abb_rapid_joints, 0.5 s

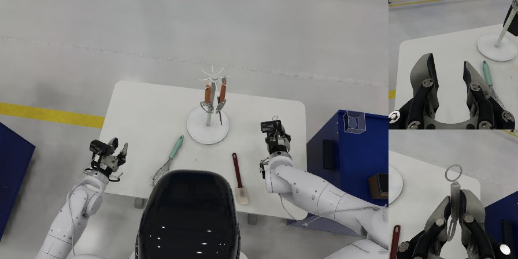R joints -149 31 134 -115 6 53 -8, 549 -291 298, 93 -7 -36, 6 -94 33, 12. L joints 99 -43 -91 -115 47 -3 -5, 463 296 260, 93 -34 -16, -34 -94 0, 35. Camera 78 -8 1292, 41 3 -91, 7 -100 0
T_ROB_R: MoveAbsJ [-149.4,31.2,133.9,-114.7,6.5,52.6,-8.1], vmax, fine, tool0;
T_ROB_R: g_MoveTo 11.7;
T_ROB_L: MoveAbsJ [99.4,-42.9,-91.3,-114.8,47.3,-2.7,-4.5], vmax, fine, tool0;
T_ROB_L: g_MoveTo 35.3;

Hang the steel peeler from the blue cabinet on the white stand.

T_ROB_R: MoveAbsJ [-151.8,43.4,133.1,-113.2,29.7,57.6,-34.1], vmax, fine, tool0;
T_ROB_R: g_MoveTo 0.0;
T_ROB_L: g_MoveTo 36.5;
